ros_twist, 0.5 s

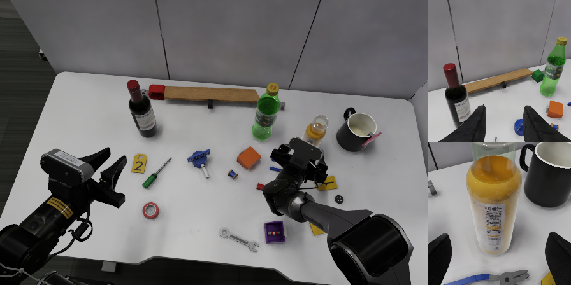R 414 -202 118, 78 -38 -50, -42 -91 2, 77. L 243 217 343, 88 -33 -33, -35 -94 0, 32. Camera -4 -7 938, 46 5 -89, 12 -99 0

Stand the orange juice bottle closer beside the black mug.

right_twist: {linear: {x: 0.084, y: -0.038, z: -0.054}, angular: {x: 0.00, y: 0.00, z: 0.03}}
right_gripper: {position: 0.077}
left_twist: {linear: {x: 0.000, y: 0.000, z: 0.000}, angular: {x: 0.00, y: 0.00, z: 0.00}}
left_gripper: {position: 0.032}
